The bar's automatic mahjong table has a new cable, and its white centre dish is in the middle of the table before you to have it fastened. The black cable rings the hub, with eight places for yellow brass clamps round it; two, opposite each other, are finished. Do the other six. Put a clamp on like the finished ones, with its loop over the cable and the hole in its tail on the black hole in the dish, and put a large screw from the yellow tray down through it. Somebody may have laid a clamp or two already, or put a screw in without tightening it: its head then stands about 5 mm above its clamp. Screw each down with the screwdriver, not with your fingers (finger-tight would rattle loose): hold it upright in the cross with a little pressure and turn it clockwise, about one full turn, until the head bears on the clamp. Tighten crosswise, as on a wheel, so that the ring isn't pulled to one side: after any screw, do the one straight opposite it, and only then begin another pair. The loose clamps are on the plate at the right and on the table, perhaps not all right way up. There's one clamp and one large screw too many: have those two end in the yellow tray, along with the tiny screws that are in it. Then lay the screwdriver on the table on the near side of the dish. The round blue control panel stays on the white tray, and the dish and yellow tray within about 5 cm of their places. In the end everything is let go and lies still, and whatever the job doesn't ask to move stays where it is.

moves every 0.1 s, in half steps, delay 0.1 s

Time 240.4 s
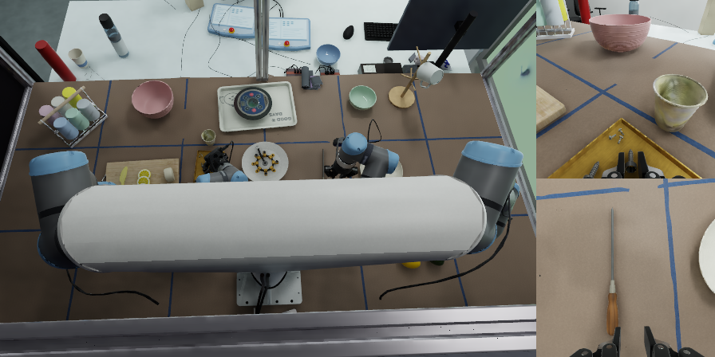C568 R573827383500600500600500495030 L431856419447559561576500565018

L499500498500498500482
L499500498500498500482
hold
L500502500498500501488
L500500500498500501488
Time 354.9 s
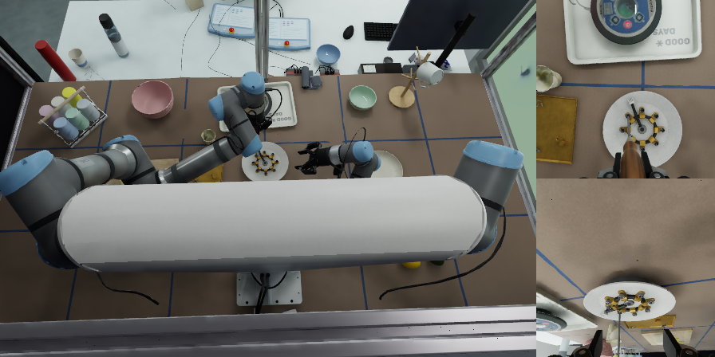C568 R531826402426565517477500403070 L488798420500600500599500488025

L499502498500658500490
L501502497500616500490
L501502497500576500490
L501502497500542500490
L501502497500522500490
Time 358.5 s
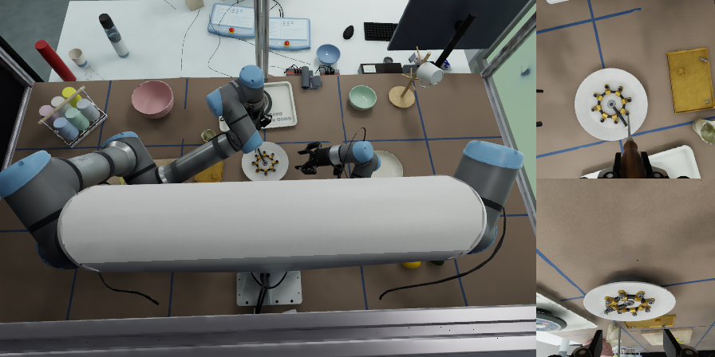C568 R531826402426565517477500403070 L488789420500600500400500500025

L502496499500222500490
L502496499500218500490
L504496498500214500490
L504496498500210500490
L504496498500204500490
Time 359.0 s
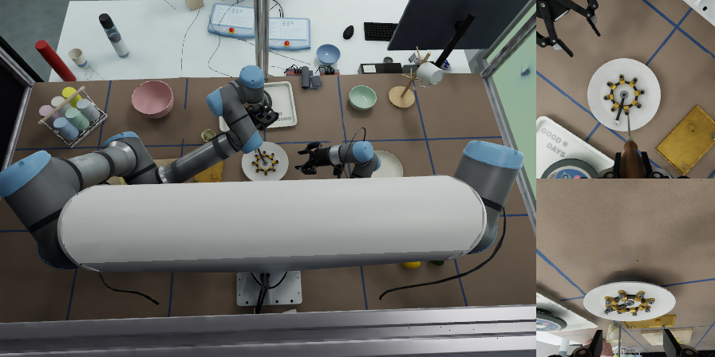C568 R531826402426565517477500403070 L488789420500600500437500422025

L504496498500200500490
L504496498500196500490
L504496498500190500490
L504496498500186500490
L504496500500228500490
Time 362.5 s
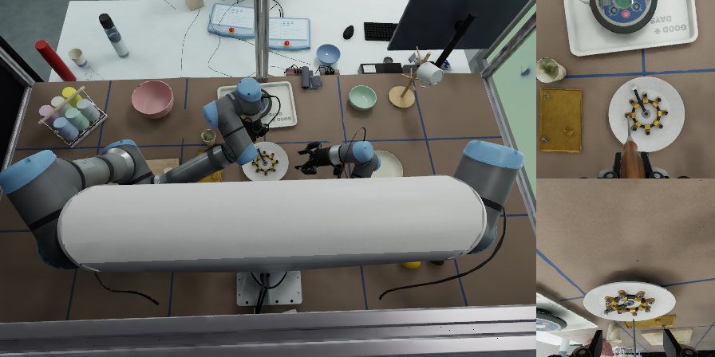C568 R531826402426565517477500403070 L485794410500600500600500500025

L498504496
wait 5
L501500502
L501502502
L500504500
L500506500
L498508501
L498510501
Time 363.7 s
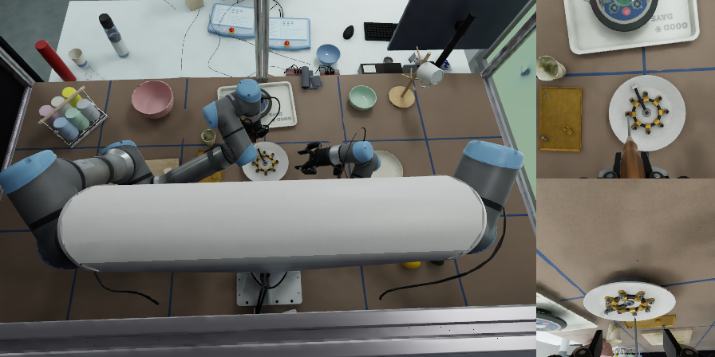C568 R531826402426565517477500403070 L485794409500600500600500499025

L498510501
L498510501
L498508501
L498506501
L498504501
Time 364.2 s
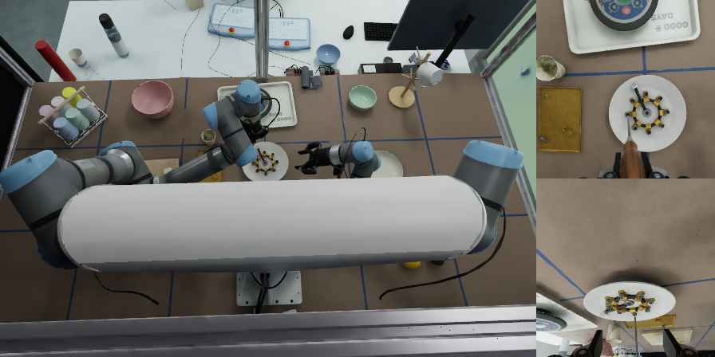C568 R531826402426565517477500403070 L485795409500600500600500499025

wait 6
L500502500
L502504499
L502506499
L502506499
L500504500
hold
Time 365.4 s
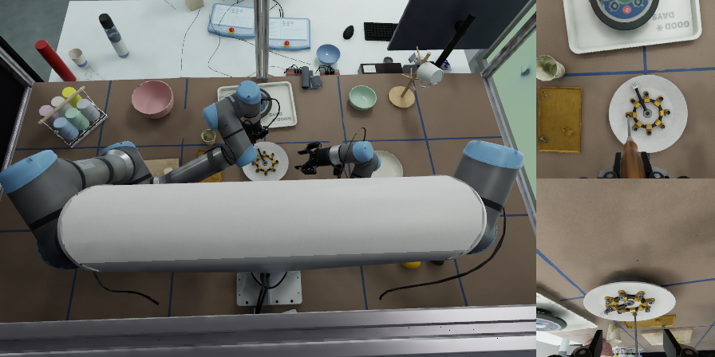C568 R531826402426565517477500403070 L485796409500600500600500500025

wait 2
L500502500500548500490
L500502500500596500490
L501504502500640500490
L501504502500670500490
L501504502500686500490
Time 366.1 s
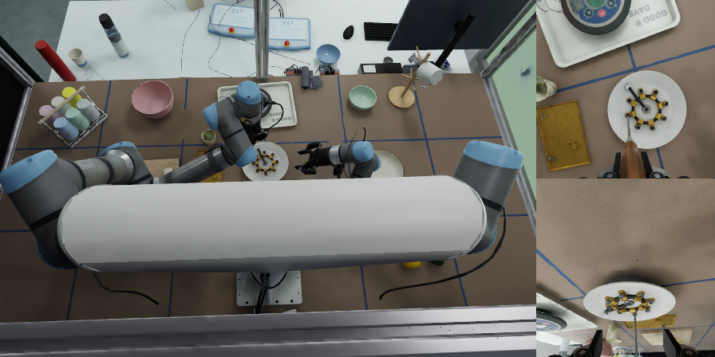C568 R531826402426565517477500403070 L485797410500600500592500460025

L500504500500694500490
L500504500500702500490
L499504498500710500490
L499504498501716502490
L499504498501724502490
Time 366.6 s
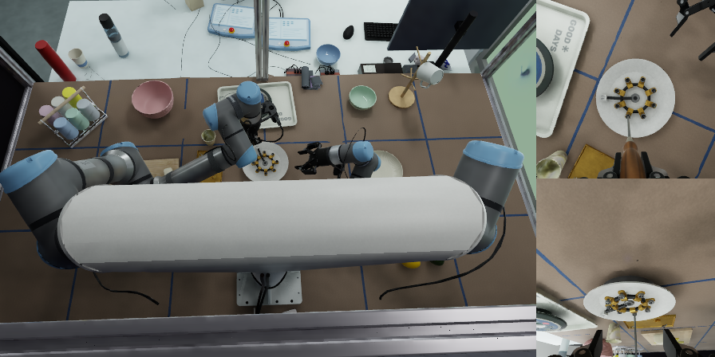C568 R531826402426565517477500403070 L485797410500600500527500404025

L497504499501732502490
L497504499501738502490
L497504499500746500490
L497504497500752500490
L497504497500760500490
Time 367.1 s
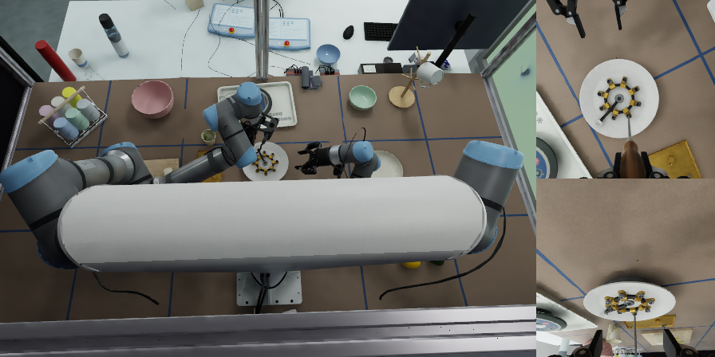C568 R531826402426565517477500403070 L485797410500600500442500418025

L498504496500768500490
L498504496500774500490
L497504497501782502490
L497504499501790502490
L497504499501796502490
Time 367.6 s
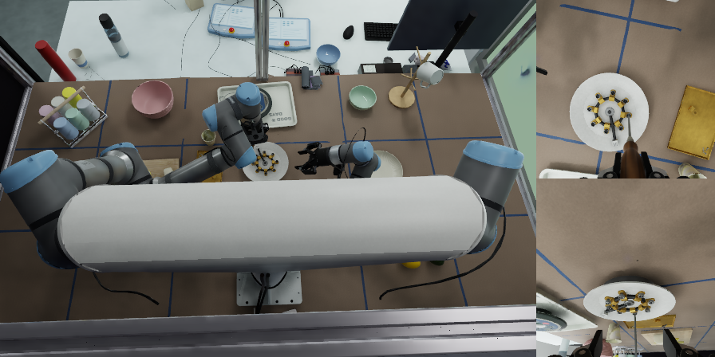C568 R531826402426565517477500403070 L486797410500600500400500493025

L497504499501804502490
L496504500501812502490
L496504500501820502490
L496504500501826502490
L496504500501834502490
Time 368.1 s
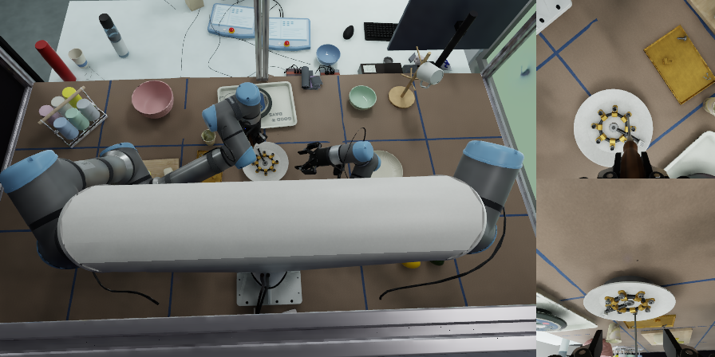C568 R531826402426565517477500403070 L486797409500600500431500573025

L496504500501842502490
L496502502501848502490
L496504502501856502490
L496502502501864502490
L496502502501872502490
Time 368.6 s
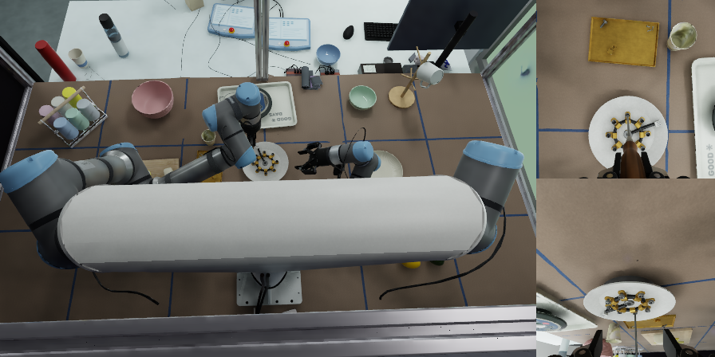C568 R531826402426565517477500403070 L486798409500600500513500599025

L496502502501878502490
L498502501501886502490
L498502501501894502490
L498502501501902502490
L498502501501860502490
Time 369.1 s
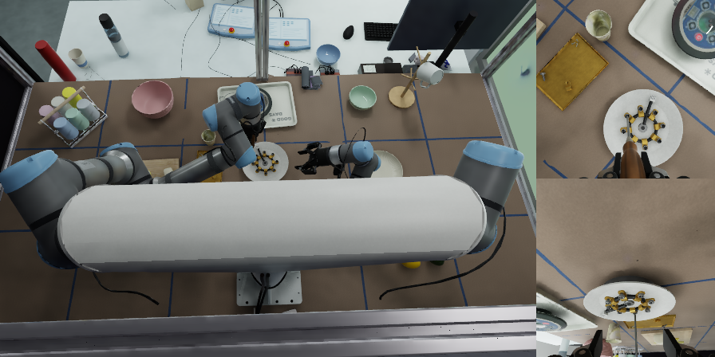C568 R531826402426565517477500403070 L485798410500600500585500553025

L498502501499820503490
L500502500499780503490
L500502500499738503490
L500502500499698503490
L500502500498658501490
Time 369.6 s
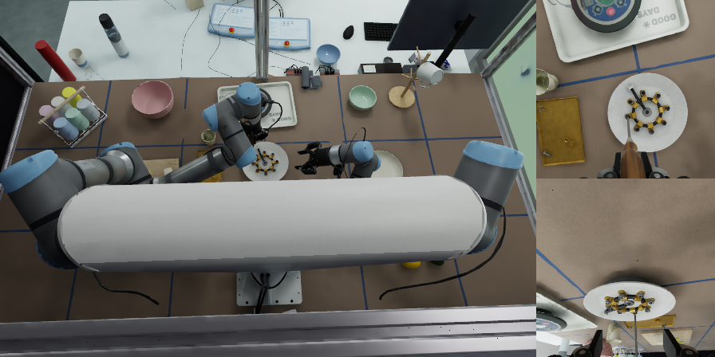C568 R531826402426565517477500403070 L485798410500600500595500468025

L499502498498618501490
L499502498500578500490
L499500498500542500490
L499500498500520500490
L499500498500510500490
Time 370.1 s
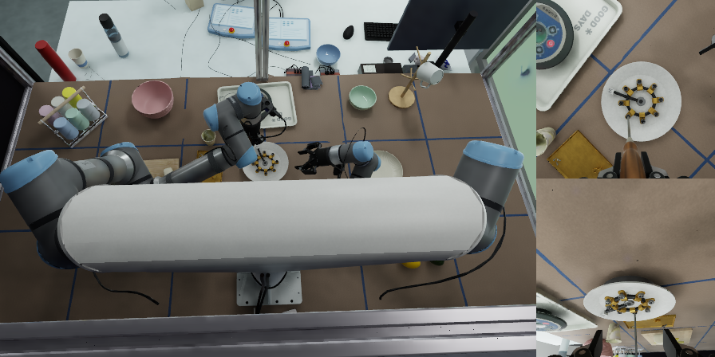C568 R531826402426565517477500403070 L485798410500600500568500427025

hold
hold
hold
L499466498
L499430498
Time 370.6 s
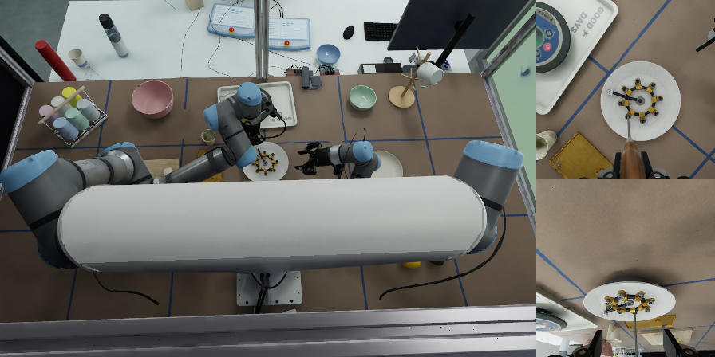C568 R531826402426565517477500403070 L485798410500600500567500426025

L499430498500454500490
L501436502500410500490
L501458502500366500490
L501474502500338500490
L503484501500324500490
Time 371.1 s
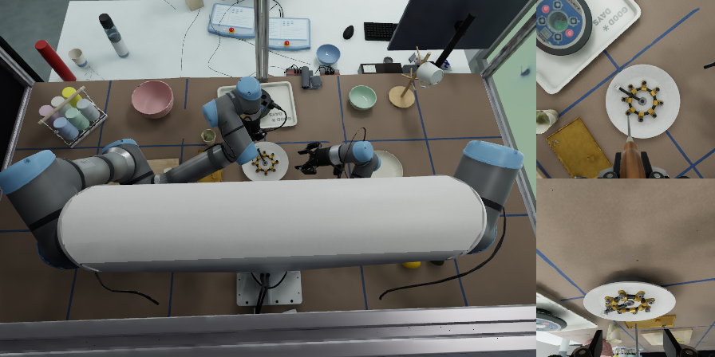C568 R531826402426565517477500403070 L485790410499600500590500457025

L503488501502316499490
L503492501502312499490
L503492501502308499490
L503492501502304499490
L502494504502298499490
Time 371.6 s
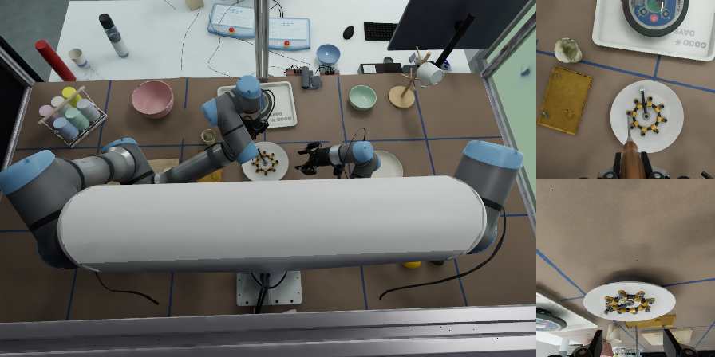C568 R531826402426565517477500403070 L485790409500600500590501543025

L501494502502294499490
L499496503500288500490
L499496503500284500490
L499496503500280500490
L499496503500274500490
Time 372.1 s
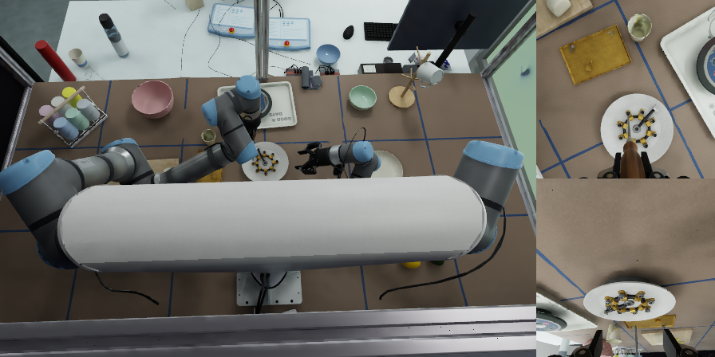C568 R531826402426565517477500403070 L485790410500600500524500597025

L499496503500270500490
L499496503500266500490
L499496503500262500490
L498496501500256500490
L498496501502252499490
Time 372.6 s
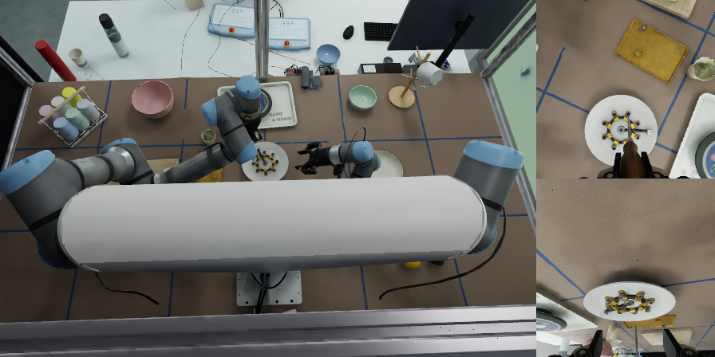C568 R531826402426565517477500403070 L485790410500600499439500580025

L498496501502248499490
L498496501500244500490
L498496501500238500490
L500496500500234500490
L500496500500228500490
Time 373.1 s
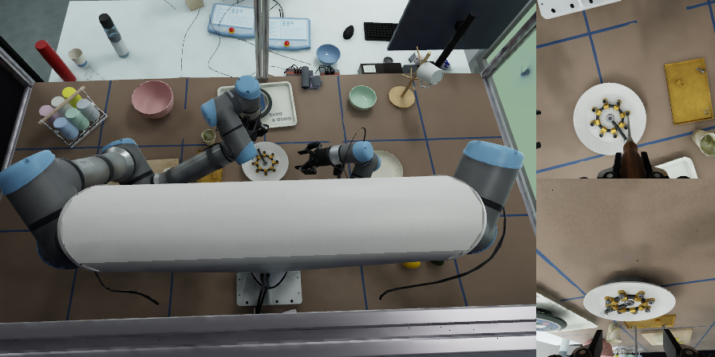C568 R531826402426565517477500403070 L485789410500600500400500503025

L500496500500224500490
L502496499500220500490
L502496499500216500490
L502496499500210500490
L502496499500206500490
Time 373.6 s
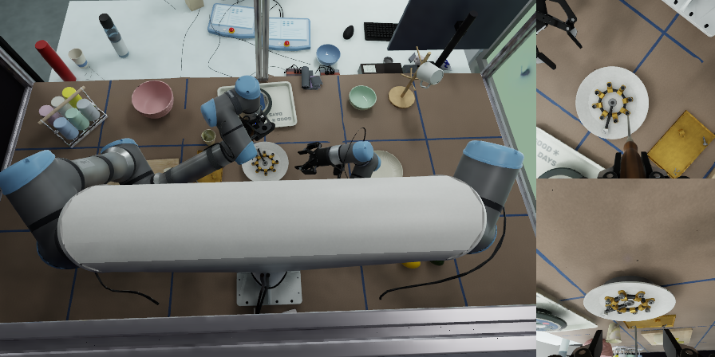C568 R531826402426565517477500403070 L485789410500600500435500424025

L502496499500202500490
L504496498500196500490
L504496498500192500490
L504496498500188500490
L504496498500228500490
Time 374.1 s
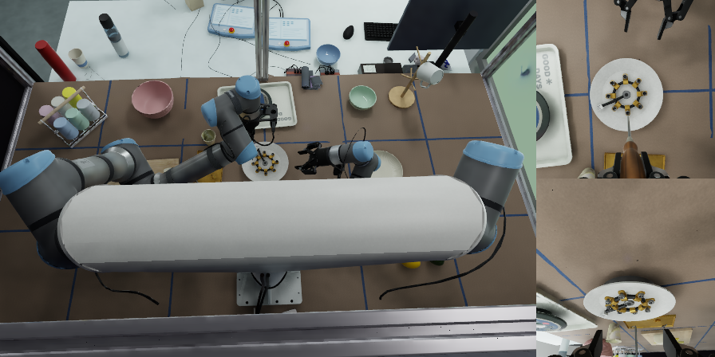C568 R531826402426565517477500403070 L485789410500600500527500404025

L504496498500270500490
L503496501500310500490
L503496501500350500490
L503496501500392500490
L503496501500432500490
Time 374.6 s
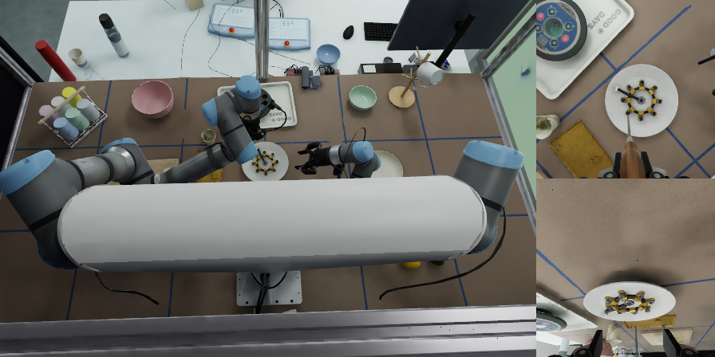C568 R531826402426565517477500403070 L485790410500600500586500448025

L503496501500464500490
L503496501500482500490
L503496501500492500490
L503496501
L503496501
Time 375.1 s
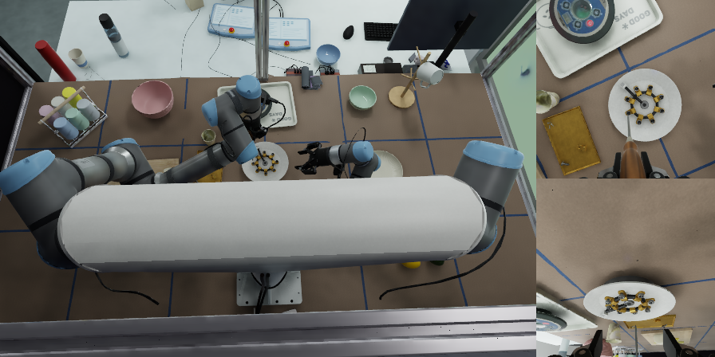C568 R531826402426565517477500403070 L485790410500600500593500462025

L500496500
hold
hold
hold
hold
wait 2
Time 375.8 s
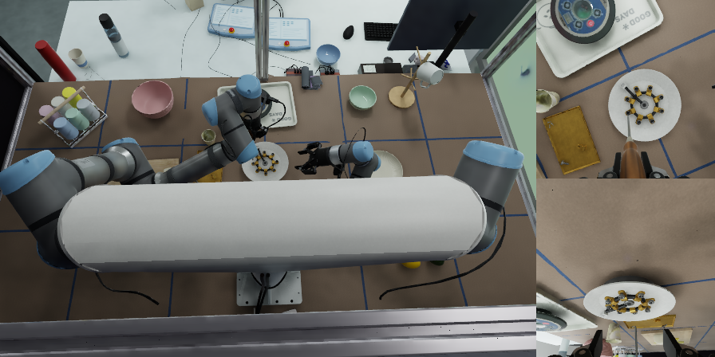C568 R531826402426565517477500403070 L485789410500600500593500462025

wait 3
L517506504500494500490
L556514508500480500490
L608524512500462500490
L658532512500448500490
L676534509500442500490
L658528503500448500490
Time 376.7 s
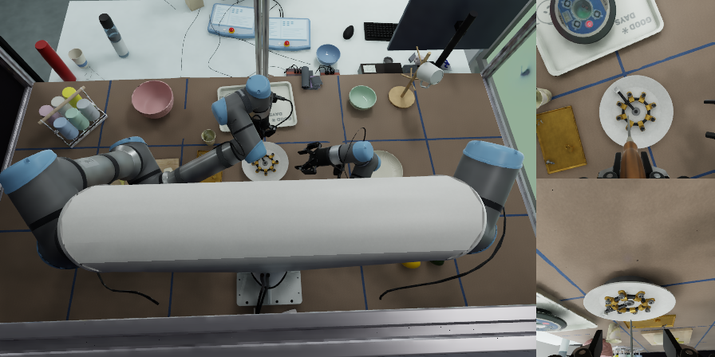C568 R531826402426565517477500403070 L498792411500600500598500478025

L616520500500462500490
L571512498500476500490
L540506498500488500490
L521504498
L513502499
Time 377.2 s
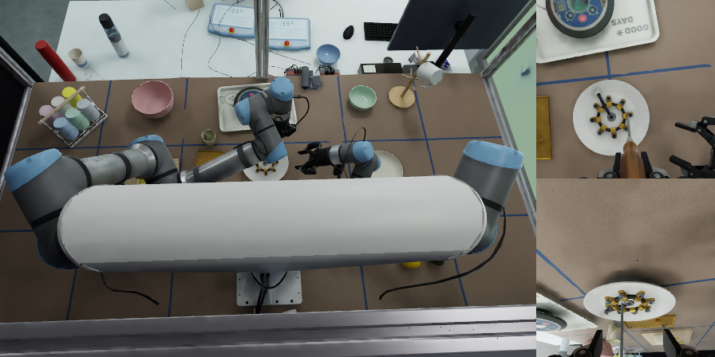C568 R531826402426565517477500403070 L512794412500600500600500494025

L508500499
L506500498
hold
hold
hold
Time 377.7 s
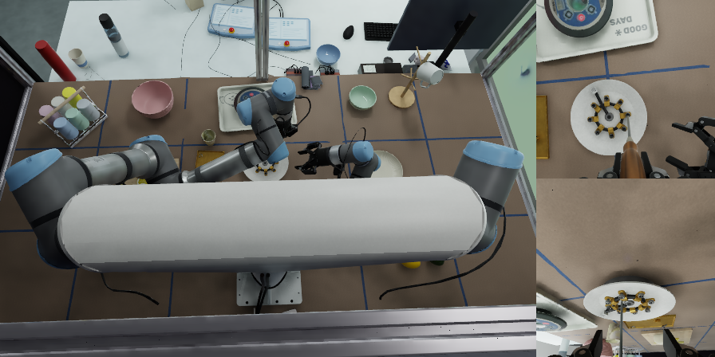C568 R531826402426565517477500403070 L513794411500600500600500494025

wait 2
L498502501
L498504501
L498506501
L498508501
L498510501
L497512499
L497512499
L497512499
L497510499
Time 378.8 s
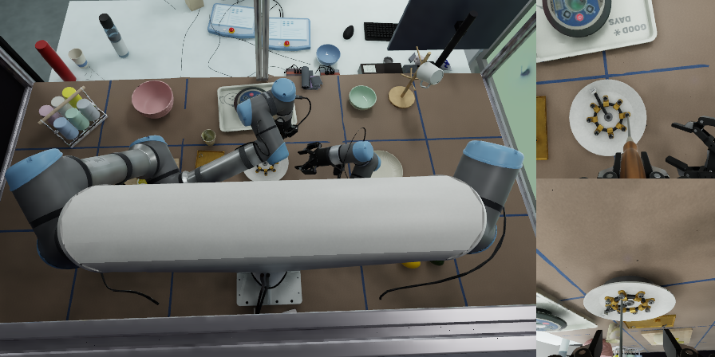C568 R531826402426565517477500403070 L513795411500600500600500493025

L498508501
L498506501
L496506502
L496504502
L498504501
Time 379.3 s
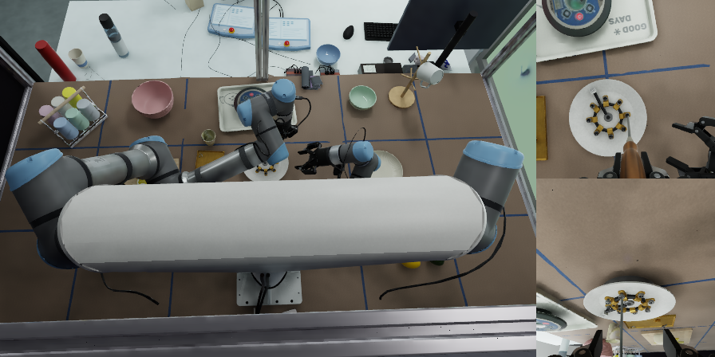C568 R531826402426565517477500403070 L513796411500600500600500494025

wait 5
L500500500
L500502500
L500504500
L500506500
L499506498
L499504498
hold
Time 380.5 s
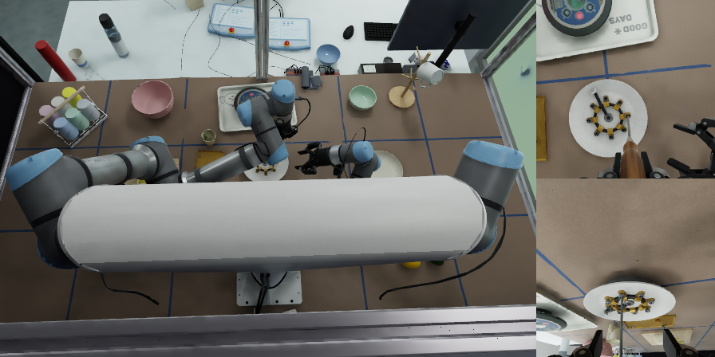C568 R531826402426565517477500403070 L513797411500600500600500494025

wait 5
L499504498500548500490
L498504501500596500490
L498504501500640500490
L498504501500670500490
L497504499500686500490
L497504499500694500490
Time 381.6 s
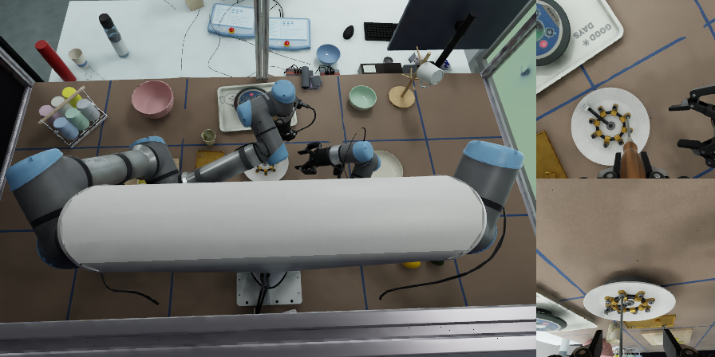C568 R531826402426565517477500403070 L513797411500600500580500440025

L497504499501702502490
L497504499501710502490
L497504499501716502490
L497504499501724502490
L497504499501730502490
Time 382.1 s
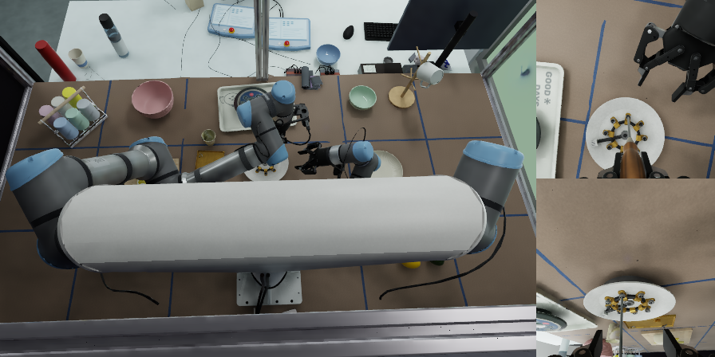C568 R531826402426565517477500403070 L513797411500600500504500400025

L497504499501738502490
L497504499500746500490
L497504499500752500490
L497504499500760500490
L497504499500768500490
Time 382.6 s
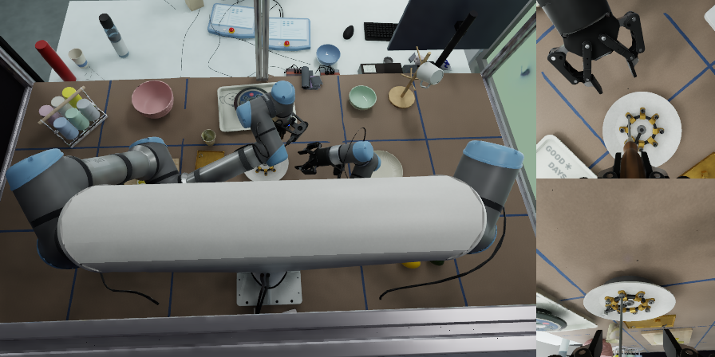C568 R531826402426565517477500403070 L513797411500600500425500434025

L497504499500774500490
L497504499501782502490
L497504499501790502490
L496504500501796502490
L496504500501804502490
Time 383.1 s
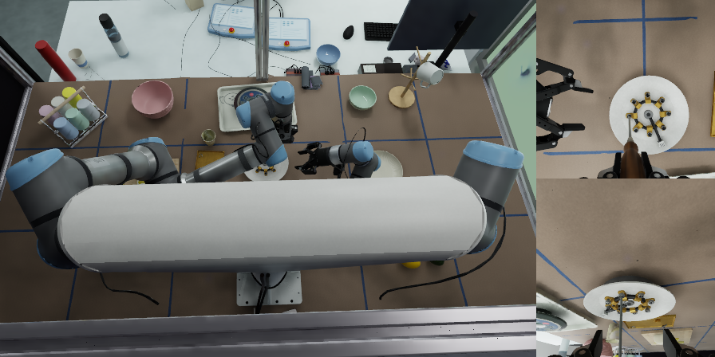C568 R531826402426565517477500403070 L513797411500600500401500517025

L496504500501812502490
L496504500501818502490
L496504502501826502490
L496504502501834502490
L496504502501842502490
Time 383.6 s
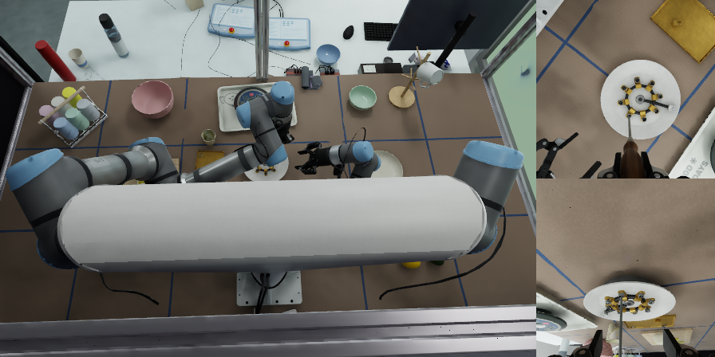C568 R531826402426565517477500403070 L513798411500600500450500587025

L496504502501848502490
L496504502501856502490
L496504502501864502490
L498504501501872502490
L498504501501878502490
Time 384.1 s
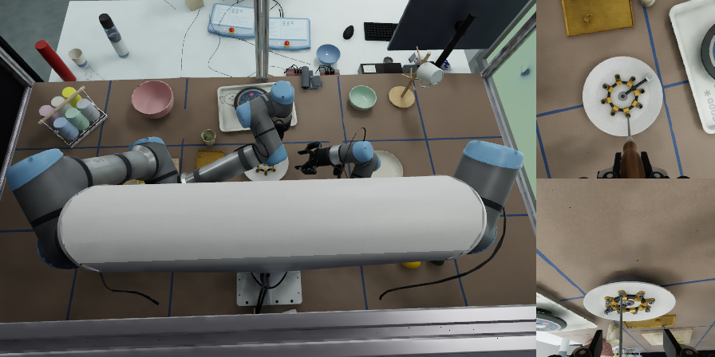C568 R531826402426565517477500403070 L513798411500600500536500593025

L498504501501886502490
L498502501501894502490
L498502501501900502490
L498502501501860502490
L498502501501820502490
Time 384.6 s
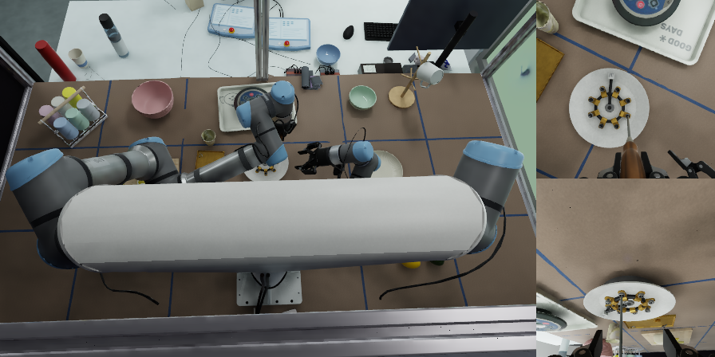C568 R531826402426565517477500403070 L513798411500600500595500531025

L498502501499778503490
L500502500499738503490
L500502500498698501490
L500502500498658501490
L499502498498616501490
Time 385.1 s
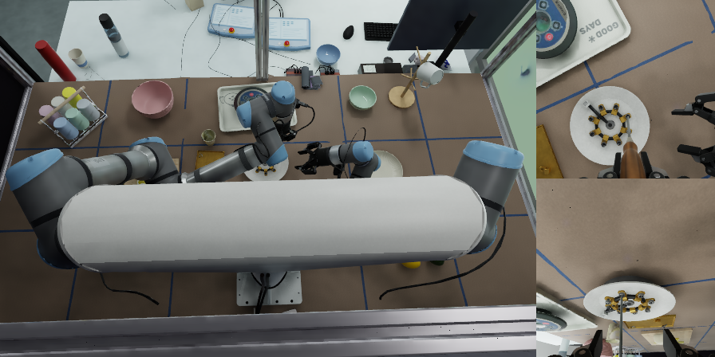C568 R531826402426565517477500403070 L512798411500600500585500447025

L499502498498576501490
L499502498500542500490
L499502498500520500490
L499502498500510500490
hold
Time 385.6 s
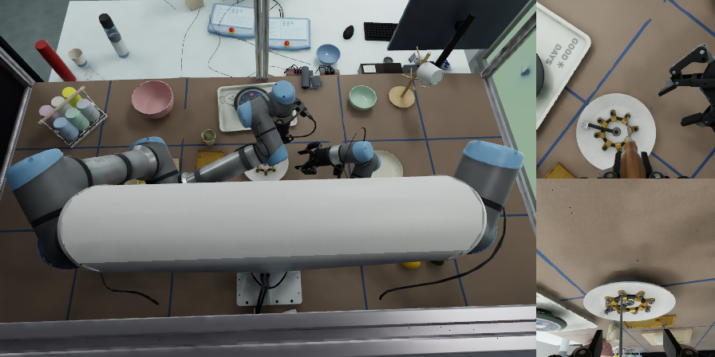C568 R531826402426565517477500403070 L513798411500600500563500423025

hold
hold
hold
L499466498
L499430498
L499430498500454500490
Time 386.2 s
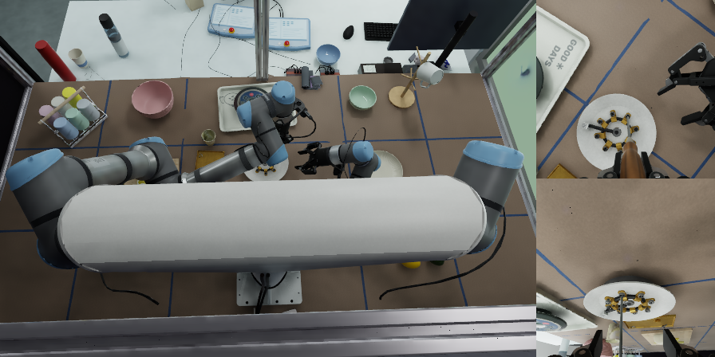C568 R531826402426565517477500403070 L512797411500600500562500422025

L501436502500410500490
L501458502500366500490
L501476502500338500490
L501484502500324500490
L503488501502316499490
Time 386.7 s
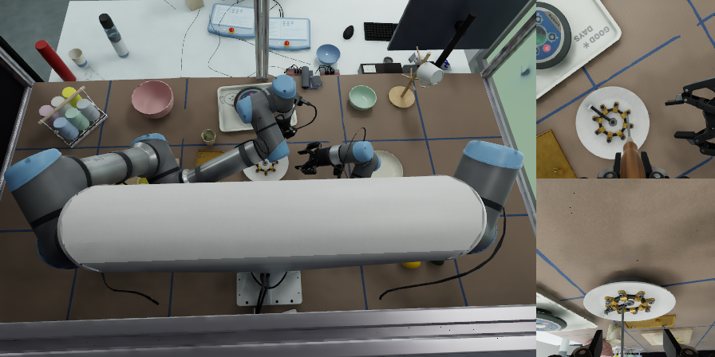C568 R531826402426565517477500403070 L512790411499600499595500468025

L503490501502312499490
L503492503502308499490
L502492504502302499490
L502494504500298500490
L502494504500294500490
